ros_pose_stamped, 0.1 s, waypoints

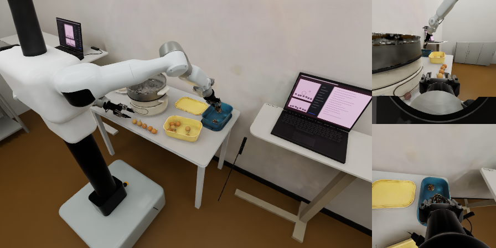R 720 -430 122, 53 -14 -83, 3 -98 19, 38. L 362 41 79, 33 -89 -31, -94 -35 0, 57. Camera -252 -836 913, 61 42 -68, 57 -82 0
right_pose: {position: {x: 0.7201, y: -0.4295, z: 0.1221}, orientation: {x: 0.957, y: 0.039, z: 0.275, w: 0.086}}
right_gripper: {position: 0.0380}
left_pose: {position: {x: 0.3621, y: 0.0408, z: 0.0792}, orientation: {x: 0.663, y: -0.462, z: 0.483, w: 0.336}}
left_gripper: {position: 0.0570}

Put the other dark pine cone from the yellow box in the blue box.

right_pose: {position: {x: 0.7355, y: -0.4373, z: 0.0869}, orientation: {x: 0.956, y: 0.020, z: 0.281, w: 0.087}}
right_gripper: {position: 0.0274}
left_pose: {position: {x: 0.3622, y: 0.0404, z: 0.0790}, orientation: {x: 0.664, y: -0.462, z: 0.483, w: 0.337}}
left_gripper: {position: 0.0578}
